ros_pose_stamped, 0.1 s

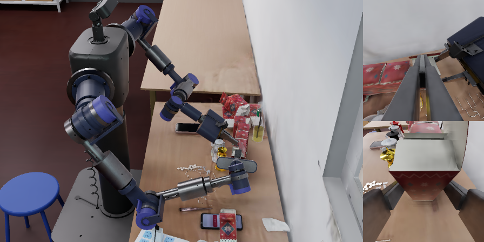R 539 -121 99, 6 80 -59, 100 -8 -2, 59. L 524 -88 186, 85 -19 -49, -21 -98 0, 0. Camera 448 -1558 1290, -9 82 -56, 99 11 0
right_pose: {position: {x: 0.5389, y: -0.1210, z: 0.0995}, orientation: {x: -0.658, y: -0.602, z: -0.327, w: 0.311}}
right_gripper: {position: 0.0591}
left_pose: {position: {x: 0.5238, y: -0.0883, z: 0.1863}, orientation: {x: 0.859, y: -0.091, z: 0.501, w: 0.056}}
left_gripper: {position: 0.0000}

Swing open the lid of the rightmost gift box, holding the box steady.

right_pose: {position: {x: 0.5380, y: -0.1201, z: 0.0963}, orientation: {x: -0.647, y: -0.611, z: -0.333, w: 0.313}}
right_gripper: {position: 0.0486}
left_pose: {position: {x: 0.5383, y: -0.0881, z: 0.1872}, orientation: {x: 0.862, y: -0.093, z: 0.496, w: 0.050}}
